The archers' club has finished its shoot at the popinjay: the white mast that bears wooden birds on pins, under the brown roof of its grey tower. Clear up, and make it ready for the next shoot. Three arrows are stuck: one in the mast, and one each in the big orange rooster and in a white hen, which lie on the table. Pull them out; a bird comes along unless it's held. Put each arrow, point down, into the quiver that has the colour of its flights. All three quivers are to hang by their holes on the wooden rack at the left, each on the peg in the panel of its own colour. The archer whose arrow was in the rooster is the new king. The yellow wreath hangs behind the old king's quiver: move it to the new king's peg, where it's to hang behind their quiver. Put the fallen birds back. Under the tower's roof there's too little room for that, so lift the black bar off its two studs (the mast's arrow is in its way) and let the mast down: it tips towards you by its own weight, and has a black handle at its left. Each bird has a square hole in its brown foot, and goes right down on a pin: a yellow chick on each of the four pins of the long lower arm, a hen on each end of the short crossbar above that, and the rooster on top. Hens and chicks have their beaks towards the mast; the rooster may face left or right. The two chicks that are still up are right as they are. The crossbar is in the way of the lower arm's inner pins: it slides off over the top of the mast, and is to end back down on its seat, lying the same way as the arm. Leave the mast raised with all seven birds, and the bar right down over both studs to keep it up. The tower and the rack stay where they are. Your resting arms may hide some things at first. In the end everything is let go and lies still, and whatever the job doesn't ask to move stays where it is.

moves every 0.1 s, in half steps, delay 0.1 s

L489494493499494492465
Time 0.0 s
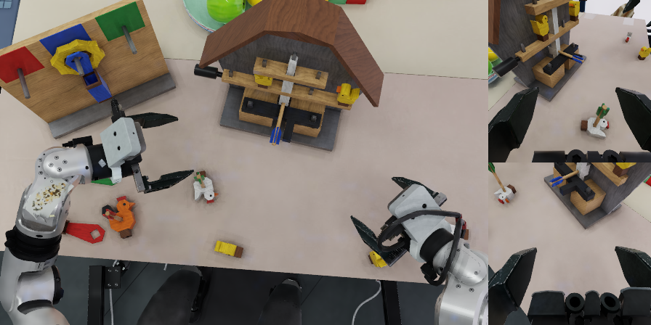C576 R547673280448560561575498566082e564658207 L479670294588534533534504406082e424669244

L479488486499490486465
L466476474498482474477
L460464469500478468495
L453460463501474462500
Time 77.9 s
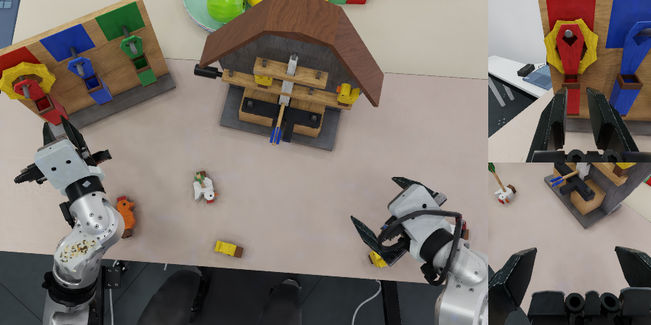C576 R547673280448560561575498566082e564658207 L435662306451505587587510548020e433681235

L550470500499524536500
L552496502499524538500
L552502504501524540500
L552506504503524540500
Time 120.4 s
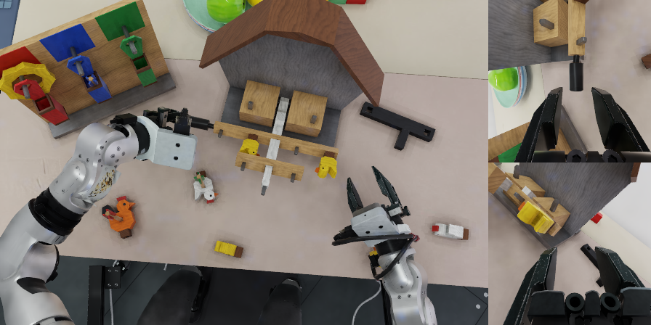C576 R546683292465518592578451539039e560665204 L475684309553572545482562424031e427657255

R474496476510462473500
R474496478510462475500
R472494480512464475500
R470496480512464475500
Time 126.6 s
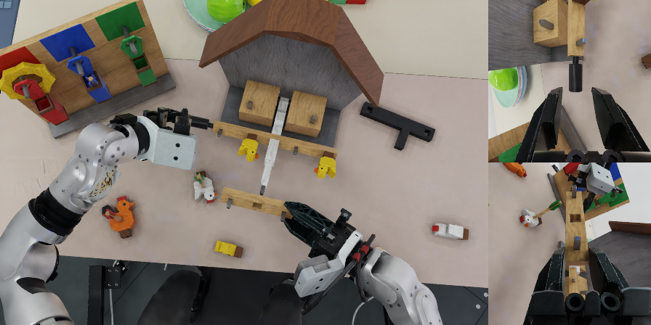C576 R513670276422526557514418556022e563659205 L474684309553572545482562424031e427657255

R504500500
R504502500
R504502500
R504504500
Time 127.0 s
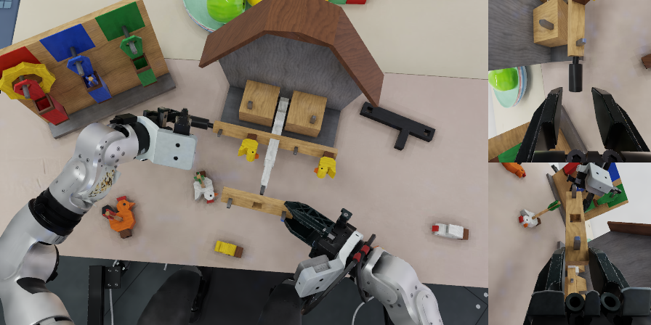C576 R513669276422526557514418556022e563659205 L474684309553572545482562424031e427657255

R504502500
R502502502
hold
hold
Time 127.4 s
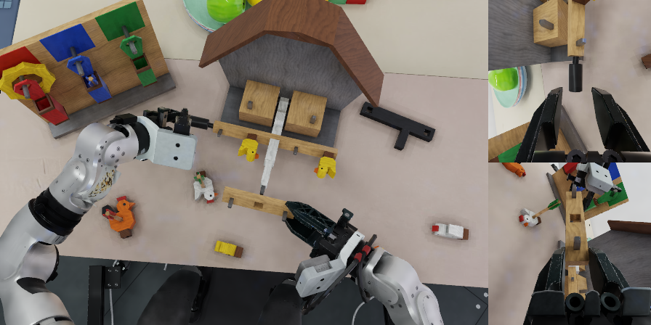C576 R513670276422526558514418556022e563659204 L474684309553572545482562424031e427657255

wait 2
R501508488492504505490
R504514474487510509490
R507520459481518515490
R507516455481522519490
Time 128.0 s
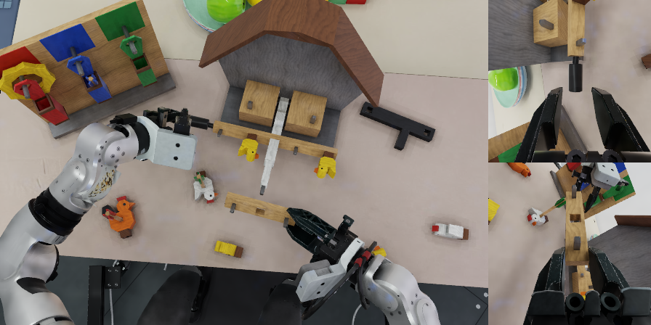C576 R515673272425529559520424562022e562658199 L474684309553572545482562424031e427657255

R511518461480526522490
R514518467480526522490
R516518475478526522490
R516520479476526524490
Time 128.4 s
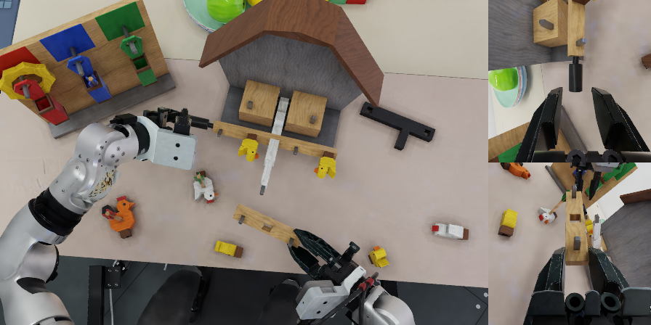C576 R517678265431529566539438568022e558657189 L474684309553572545482562424031e427657255

R517520485474528524490
R519522487474528524490
R519524485474528524490
R519526485474528524490
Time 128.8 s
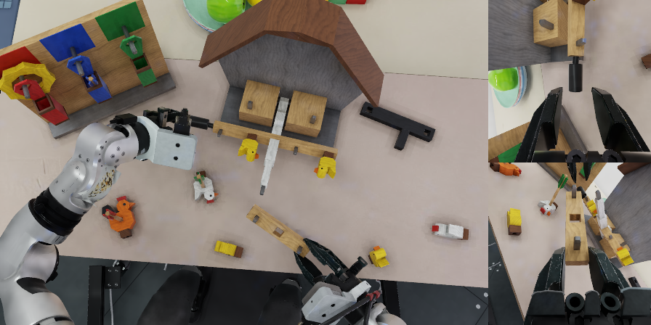C576 R522682263439531572557455568022e556655184 L474684309553572545482562424031e427657255

R517528485472528524490
R517528485472526524490
R515530487470528524490
R513532489470528524490
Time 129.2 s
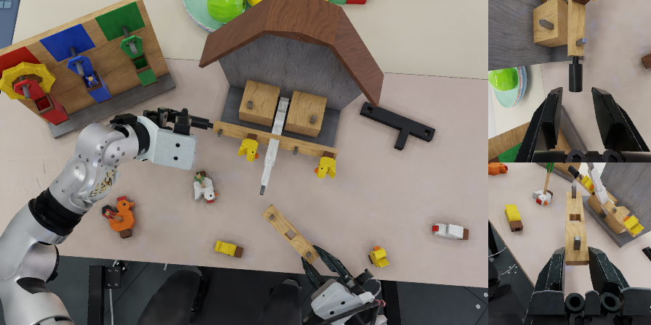C576 R526687261446536576573474564022e554654181 L474684309553572545482562424031e427657255

R508536493472528524490
R504540496472526524490
R498540500476524522490
R494538504477520518490
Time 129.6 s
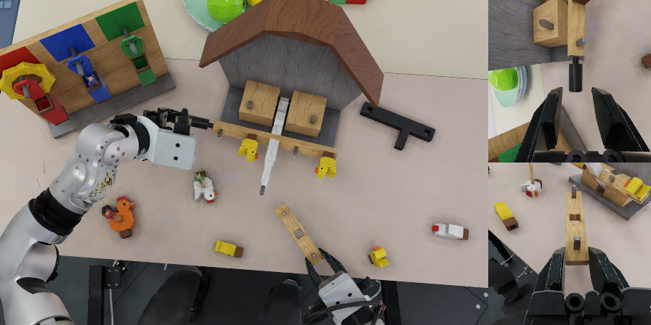C576 R527694261453542578584494554022e553655181 L474684309553572545482562424031e427657255

R492534505481516513490
R492534501485512511490
R492532497489508509490
R496530496492506505490
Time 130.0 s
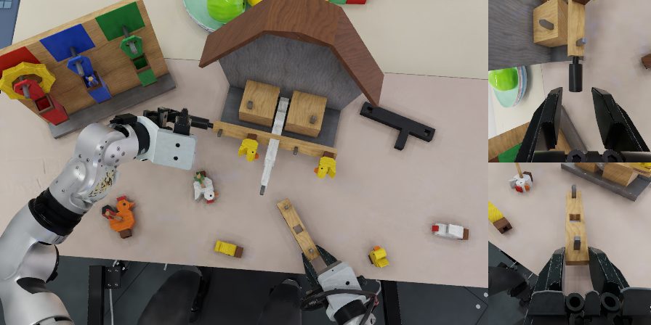C576 R527699263456545578588504547022e553659182 L474684309553572545482562424031e427657255

R496526494496504502490
R496518494
R496516494
R496514496
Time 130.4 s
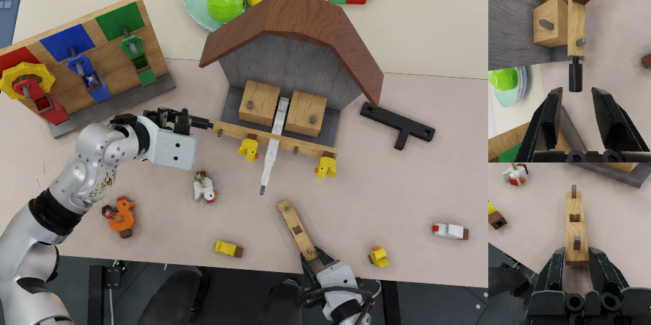C576 R527702262457546578589506545022e552661183 L474684309553572545482562424031e427657255

R496516496
R494516496
R494510494
R494506494
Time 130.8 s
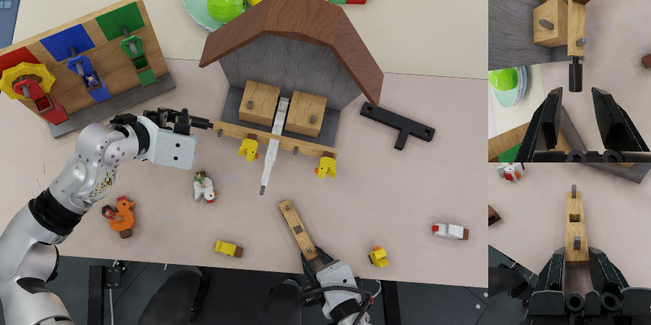C576 R527705263458546578589505545022e552662183 L474684309553572545482562424031e427657255

R494502494
R494502494
R492500495
R492500495
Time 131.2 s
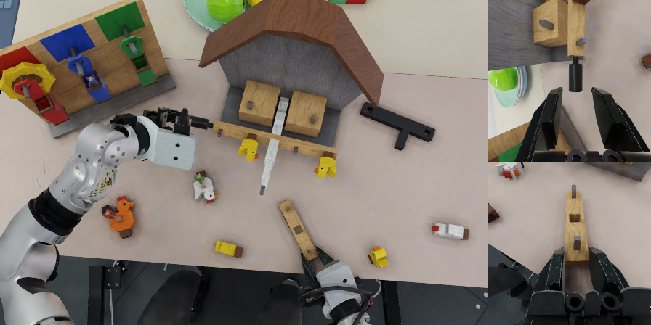C576 R527705263458546578589505545022e551662183 L474684309553572545482562424031e427657255

R494500496
R496498498
hold
hold
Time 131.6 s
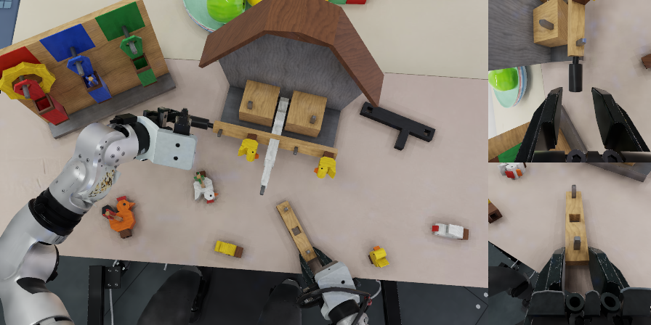C576 R527705262457546578589505545022e551662183 L474684309553572545482562424031e427657255

hold
hold
R500500500498500500514
R500500500498500500512
R500502498498500500510
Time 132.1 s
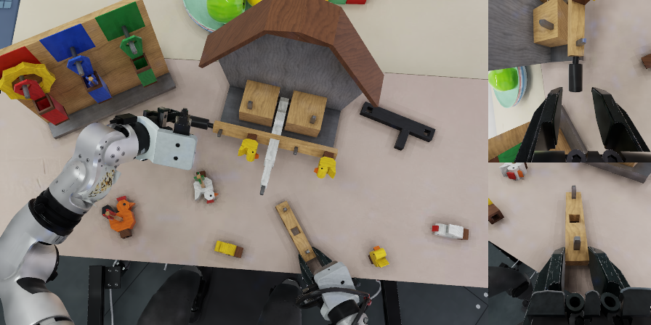C576 R526705262457546578589505546032e551662183 L474684309553572545482562424031e427657255

hold
hold
hold
R511490483
R520480466
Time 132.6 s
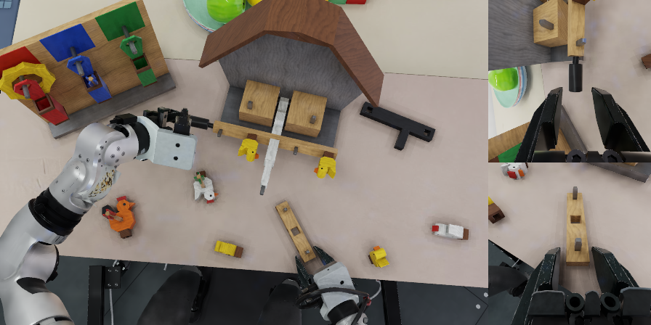C576 R527705261457547577589506545033e551660181 L474684309553572545482562424031e427657255

R535464455500500498500
R543452459500500498500
R532462478
R549454488498504496500
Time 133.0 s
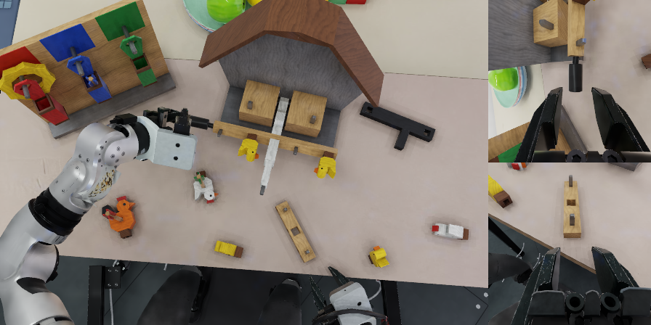C576 R533701252458551575589507545033e551650177 L474684309553572545482562424031e427657255

R571446487489506493500
R585442490483508489500
R581442508485508489500
R569452517487508491500
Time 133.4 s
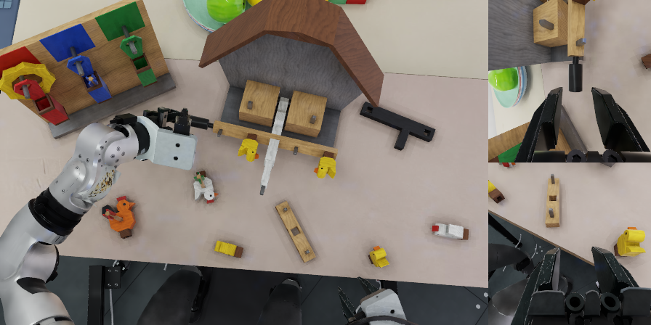C576 R545693249463560571591507541033e553639177 L474684309553572545482562424031e427657255

R551466512492508495500
R545488513494508494500
R541504513494508494500
R539512513491506493500
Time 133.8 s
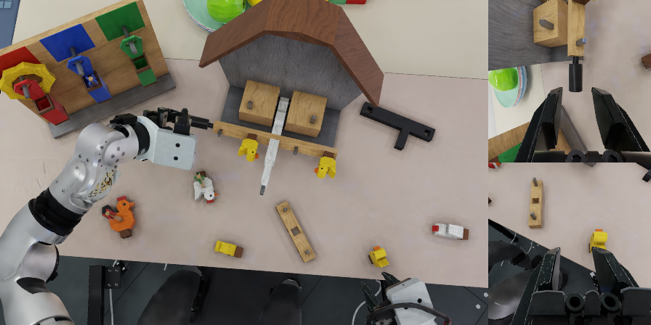C576 R552691251466565568592507539033e555635180 L474684309553572545482562424031e427657255

R535512511494506494500
R531510510496506494500
R529508508496506496500
R525508506496506496500
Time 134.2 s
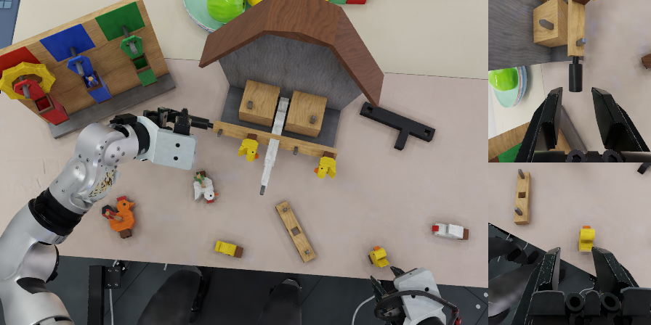C576 R555693253468568566592506538033e558635183 L474684309553572545482562424031e427657255

R525508506496506496500
R525508506496506496500
R520504504498506496500
R516500503
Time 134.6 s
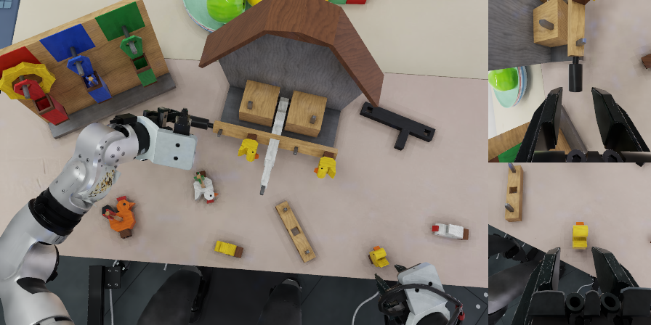C576 R558694253470571564593507537033e559635184 L474684309553572545482562424031e427657255

R512498503
R512498503
R512498503
R512498503
R510498501
R506498502
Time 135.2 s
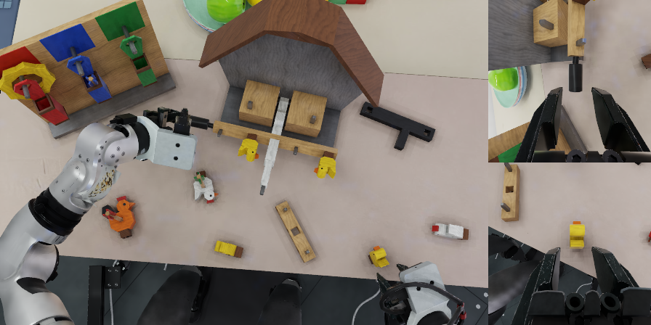C576 R558694253471571565593506536033e559635185 L474684309553572545482562424031e427657255

hold
hold
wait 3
R495512510
R488522521500498500500
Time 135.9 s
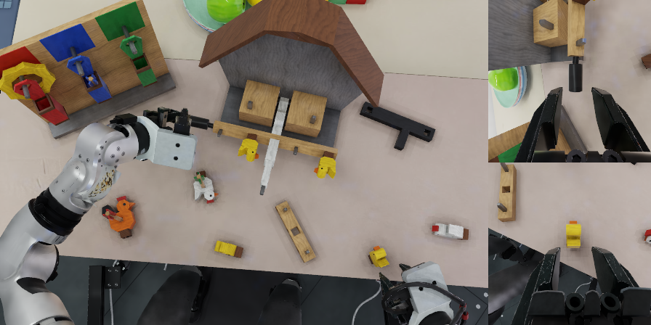C576 R559694254472570565594505535033e559636185 L474684309553572545482562424031e427657255

R484532523
R487536519
R491532513
R492526507
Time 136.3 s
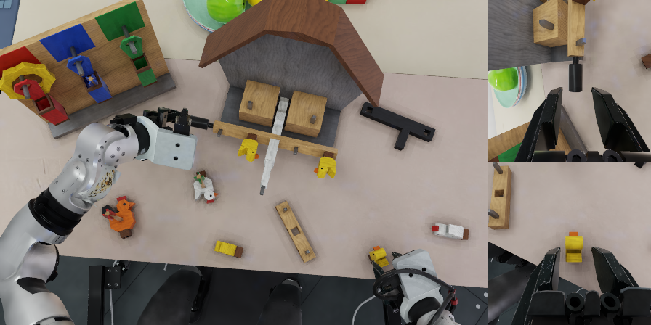C576 R557699259472570565593505536033e562638189 L474684309553572545482562424031e427657255

R494516500
R496508498
R496504498498498500467
R496502500498498500467
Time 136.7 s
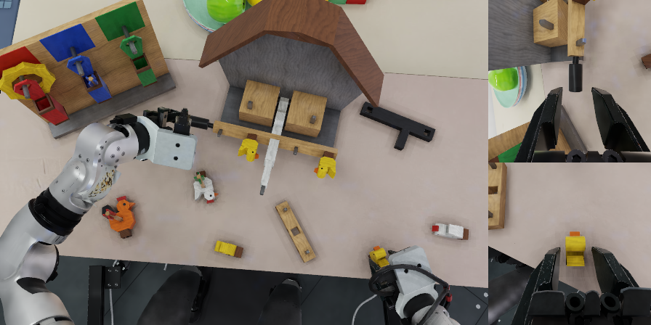C576 R557700259472571565594505535020e562639191 L474684309553572545482562424031e427657255

R496502500498498500480
R498502498498500500483
R498502498500500500483
R498502498500500500483
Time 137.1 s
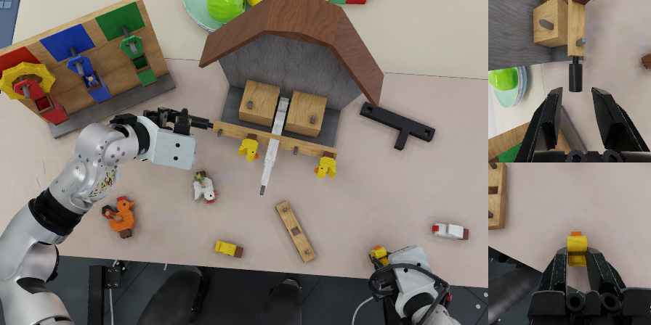C576 R557700259472571565593505535017e562639191 L474684309553572545482562424031e427657255

hold
hold
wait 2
R498488498
R498474500
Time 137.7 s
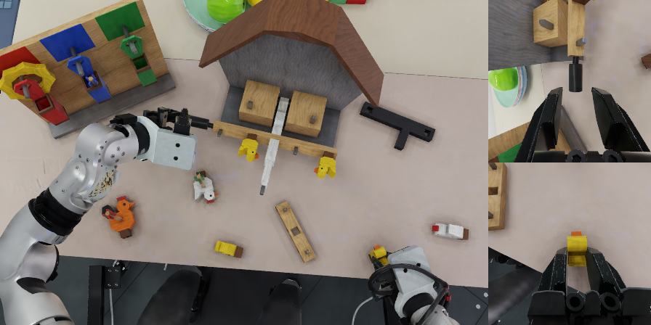C576 R556700259472571565593505535017e562638190 L474684309553572545482562424031e427657255

R500452502
R501434510
R501448510
R501468512
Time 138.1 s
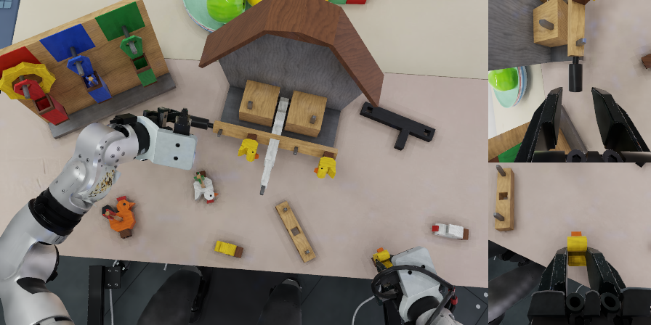C576 R557693258472572564594505535017e561636189 L474684309553572545482562424031e427657255

R501486508
R502494504
R502494504
R502494504
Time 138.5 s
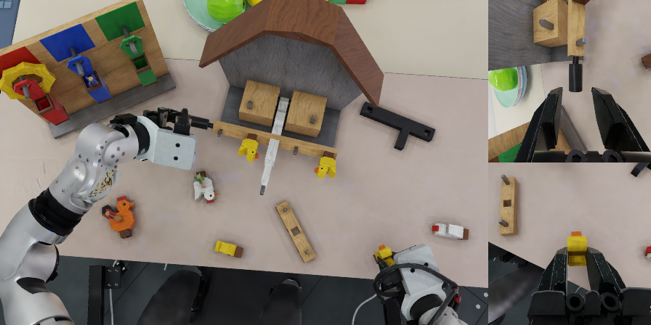C576 R556692259472571564593505535017e561635188 L474684309553572545482562424031e427657255

R502494504
R502496502
hold
hold
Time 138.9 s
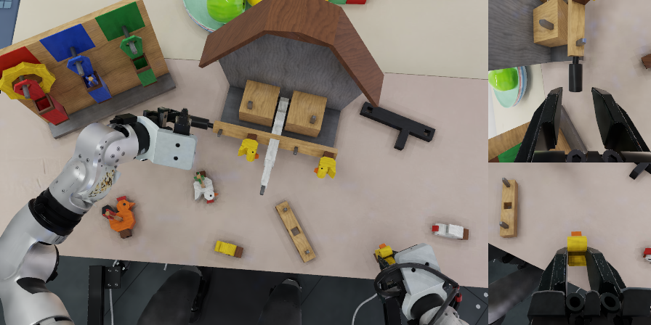C576 R557692259472571565593505535017e561635188 L474684309553572545482562424031e427657255

hold
R490498507506494496490
R481496511511486491490
R467494519519478485490
R460492525522472478490
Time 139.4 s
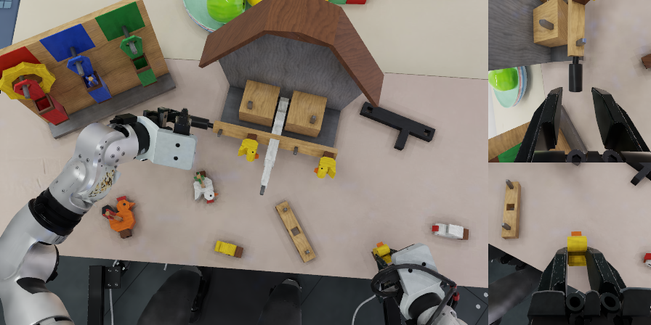C576 R554691261470568567591500541018e561635189 L474684309553572545482562424031e427657255

R452490528526470476490
R450490528526468474490
R450490526526468476490
R450490526526468476490
